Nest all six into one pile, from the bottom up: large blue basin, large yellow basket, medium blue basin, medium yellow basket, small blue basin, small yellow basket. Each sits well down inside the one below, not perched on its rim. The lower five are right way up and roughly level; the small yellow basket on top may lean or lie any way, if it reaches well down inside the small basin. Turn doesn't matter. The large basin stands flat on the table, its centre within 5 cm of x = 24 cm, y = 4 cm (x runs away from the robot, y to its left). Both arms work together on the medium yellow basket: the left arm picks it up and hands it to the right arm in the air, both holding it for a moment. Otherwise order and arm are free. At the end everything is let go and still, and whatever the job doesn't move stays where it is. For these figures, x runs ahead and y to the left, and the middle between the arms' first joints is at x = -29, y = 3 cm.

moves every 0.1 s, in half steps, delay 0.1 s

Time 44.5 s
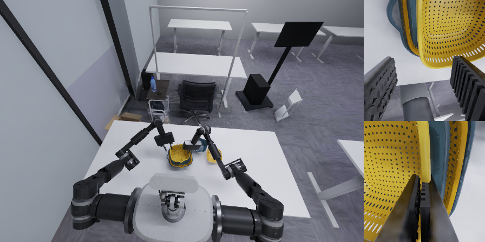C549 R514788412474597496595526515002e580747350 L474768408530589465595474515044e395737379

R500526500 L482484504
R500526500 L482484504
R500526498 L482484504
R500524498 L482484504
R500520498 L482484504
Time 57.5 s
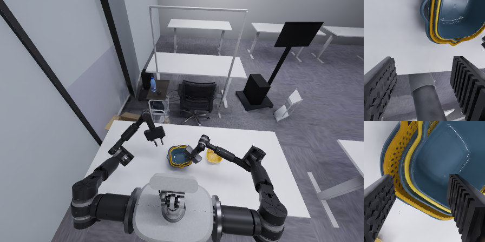C549 R513783396475595521428467561044e613729358 L457753409530589465595474515044e384732382

hold
hold
R500498504502504500500e498502498
R498494518502512502500e492508499
R491486537505524506500e480516498
R489478553505536508500e467526495
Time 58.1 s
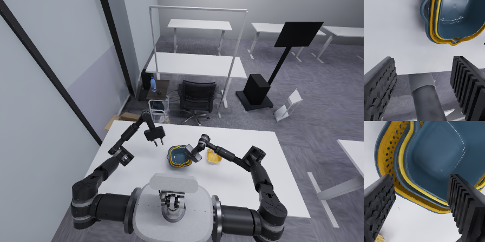C549 R513781401476594526435465567044e611730358 L457753409530589465595474515044e384732382

R492474565505546510500e455532494
R497472575505558512500e447536491
R507472578501568514500e439540488
R519476575500576516500e434542484
R533484569498584518500e432542480
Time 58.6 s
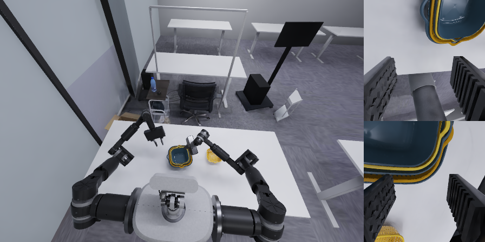C549 R517774421487590541486457589044e598739355 L457753409530589465595474515044e384732382

R548494558496588518500e429542477
R560508543492592519500e427540475
R569522526488594517500e427538473
R575536507485594515500e429532471
R573546485483592512500e433530470
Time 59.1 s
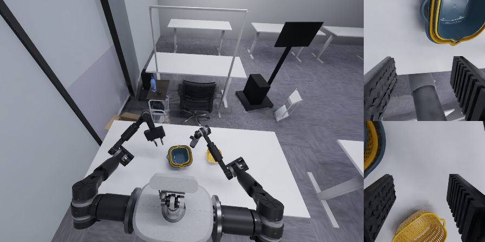C549 R536776432510592537566466567044e581748350 L457753409530589465595474515044e384732382

R571554467481588508500e437526470
R564556456480580506500e443522471
R555556447482572502500e451518472
R543552444482562500500e458514476
R531542449484548500500e464510481
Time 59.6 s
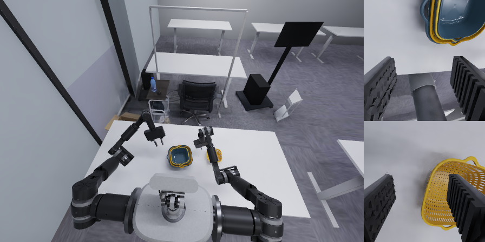C549 R554789421525596509596474509044e568753343 L457753409530589465595474515044e384732382

R520530460488534499500e474508484
R509518473492520499500e485504491
R503508490498508500500e494502497
hold
hold
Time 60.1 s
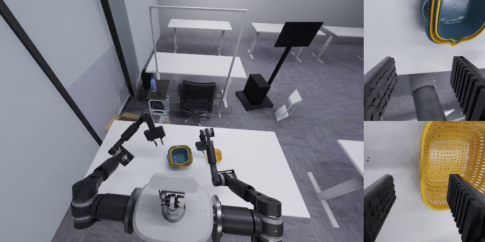C549 R557794415526596499596474494044e564754341 L457753409530589465595474515044e384732382

hold
hold
R500510500500500500488
R502520502500500500488
R506524499498500500495
R506522499e528506503
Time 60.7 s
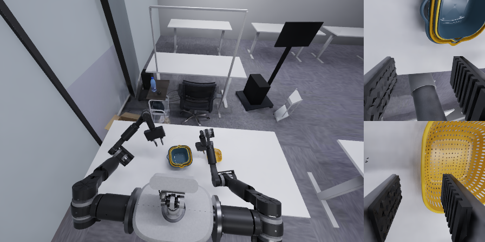C549 R557796415526597498596474494034e565755340 L457753409530589465595474515044e384732382

R506522499e535506505
R514522503
R510524501
R506524499
R506522497
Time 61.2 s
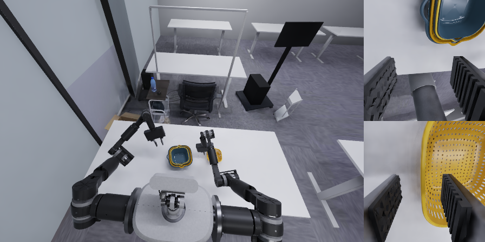C549 R558802416526597498596474494034e569756340 L457753409530589465595474515044e384732382

R506520497e524506500
R504514500e526504504
R510512501502500498485
R506514501502500498485
R504510500500500500493
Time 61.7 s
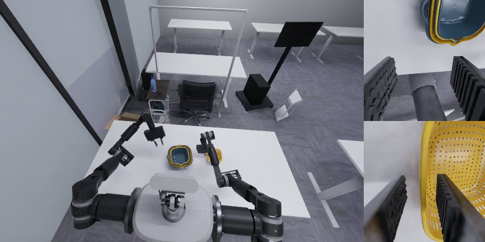C549 R559806416526597499596474493021e572757340 L457753409530589465595474515044e384732382

R502502500500500500480
R500500500500500500481e511498505
Re511498505
hold
hold
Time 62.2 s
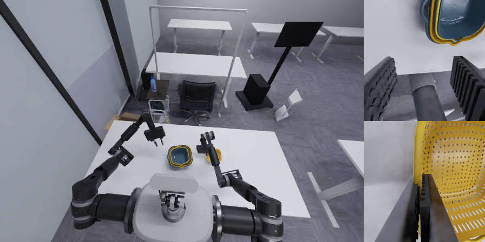C549 R560806416526597499596474493002e573758340 L457753409530589465595474515044e384732382

hold
R500490500
R500476500
R500472500
R500470502
R500470502
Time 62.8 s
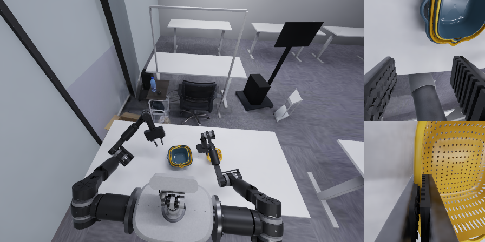C549 R560802415526597498596474493002e574757341 L457753409530589465595474515044e384732382

R500482502e513492511
R500494502e513494507
R504498502
hold
hold
